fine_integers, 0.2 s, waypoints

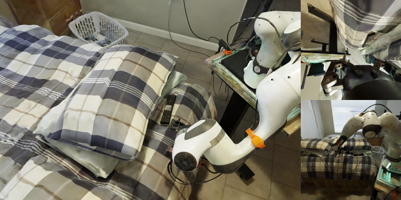R 490 43 163, -57 -53 -63, 62 -78 11, 89. Camera 908 390 1028, -32 -51 -80, -85 53 0
49032,4319,16316,24220,7720,-10964,8900

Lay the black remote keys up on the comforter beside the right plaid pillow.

49279,4288,16194,24207,7728,-10988,8900
